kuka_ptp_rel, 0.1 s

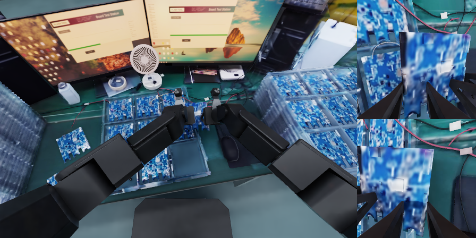R joints -22 19 44 -78 -49 -20 50, 571 -93 89, 37 34 -86, 20 -94 -28, 33. L joints 25 -6 -53 75 49 43 -43, 569 -6 94, 43 -26 -86, -2 -96 28, 33. Torso joints 0. Base. Camera 216 25 677, 51 0 -86, 1 -100 0

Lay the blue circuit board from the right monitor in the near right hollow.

R: GRIP(32.2)
L: GRIP(32.3)
SET_base({forward -5.0, left -0.9, turn_left 0.20})
